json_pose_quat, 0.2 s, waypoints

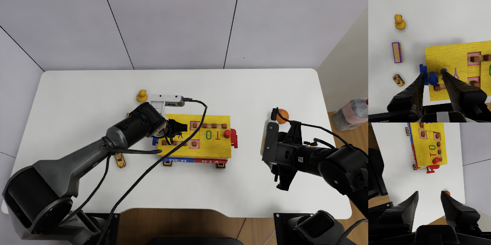R 191 -201 240, 40 24 -89, 91 -22 35, 55. L 293 103 153, 26 -2 -96, -4 -100 1, 43. Camera 12 8 854, 40 3 -92, 0 -100 -4
{"right": {"position": [0.191, -0.201, 0.240], "rotation": [0.034, 0.746, 0.622, 0.237], "gripper": 0.055}, "left": {"position": [0.293, 0.103, 0.153], "rotation": [0.010, 0.991, -0.019, 0.133], "gripper": 0.043}}

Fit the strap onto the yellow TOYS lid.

{"right": {"position": [0.192, -0.201, 0.239], "rotation": [0.031, 0.744, 0.623, 0.238], "gripper": 0.056}, "left": {"position": [0.288, 0.105, 0.163], "rotation": [0.003, 0.991, -0.023, 0.130]}}
